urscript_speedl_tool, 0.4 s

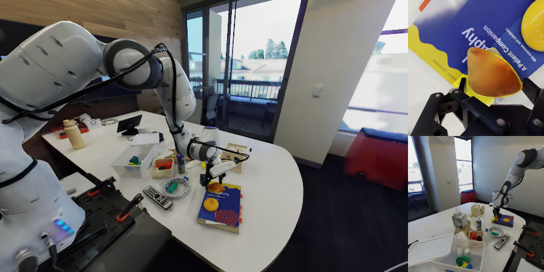R 49 591 581, 6 99 -9, -87 1 -49, 88. Camera 643, 0 43 90, 100 1 0

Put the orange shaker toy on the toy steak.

speedl(in_tool([0.042, 0.026, -0.077, -0.02, -0.07, 0.00]), a=5)
rq_move(0)
